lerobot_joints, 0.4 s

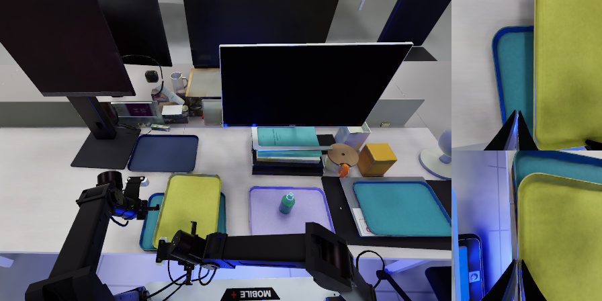R joints 75 123 89 -22 11 -17, 165 203 50, 29 49 -82, 96 -10 27, 4. L joints 16 75 55 -53 15 18, 279 333 103, 28 -18 -94, -10 -98 15, 0. Camera -46 55 826, 62 0 -78, -3 -100 -2
{"right_j1.pos": 74.8, "right_j2.pos": 122.7, "right_j3.pos": 89.2, "right_j4.pos": -21.8, "right_j5.pos": 10.8, "right_j6.pos": -17.1, "right_grip.pos": 5, "left_j1.pos": 15.5, "left_j2.pos": 75.2, "left_j3.pos": 55.4, "left_j4.pos": -52.6, "left_j5.pos": 14.7, "left_j6.pos": 17.6, "left_grip.pos": 0}

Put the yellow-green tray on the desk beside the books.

{"right_j1.pos": 74.9, "right_j2.pos": 122.7, "right_j3.pos": 89.1, "right_j4.pos": -21.9, "right_j5.pos": 10.7, "right_j6.pos": -17.0, "right_grip.pos": 21, "left_j1.pos": 15.5, "left_j2.pos": 75.2, "left_j3.pos": 55.4, "left_j4.pos": -52.6, "left_j5.pos": 14.7, "left_j6.pos": 17.6, "left_grip.pos": 0}
